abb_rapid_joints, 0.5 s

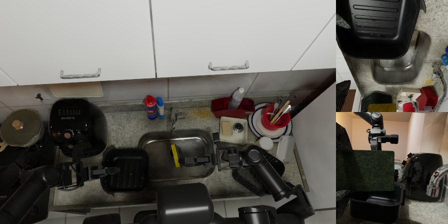R joints -10 -48 24 -105 -120 62 6, 300 -22 238, 2 98 -18, 9 -18 -98, 65. L joints -30 103 -54 -117 126 46 -13, 281 269 209, 16 -70 -69, -1 -70 71, 89. Camera 40 38 1377, 42 -2 -91, -6 -100 0
T_ROB_R: MoveAbsJ [-9.8,-48.5,23.6,-105.2,-120.2,61.6,5.7], vmax, fine, tool0;
T_ROB_R: g_MoveTo 65.1;
T_ROB_L: MoveAbsJ [-30.2,102.6,-53.7,-116.8,125.5,46.1,-13.3], vmax, fine, tool0;
T_ROB_L: g_MoveTo 89.0;

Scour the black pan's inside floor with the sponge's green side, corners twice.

T_ROB_R: MoveAbsJ [-10.6,-43.6,26.7,-103.9,-120.0,60.7,4.9], vmax, fine, tool0;
T_ROB_R: g_MoveTo 53.7;
T_ROB_L: MoveAbsJ [-29.4,99.0,-56.5,-112.9,123.4,44.8,-24.5], vmax, fine, tool0;
T_ROB_L: g_MoveTo 89.4;
